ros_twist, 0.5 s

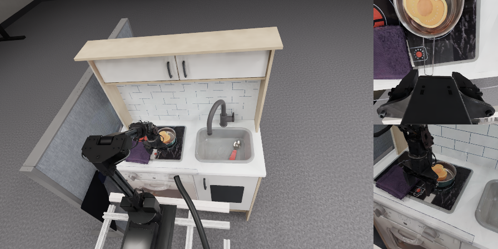R 234 15 66, -1 0 -100, -11 -99 0, 54. Camera -192 -258 764, 62 19 -76, 14 -98 -13

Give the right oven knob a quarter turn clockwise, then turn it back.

twist: {linear: {x: -0.167, y: -0.041, z: -0.007}, angular: {x: -0.01, y: -0.14, z: 0.23}}
gripper: {position: 0.056}
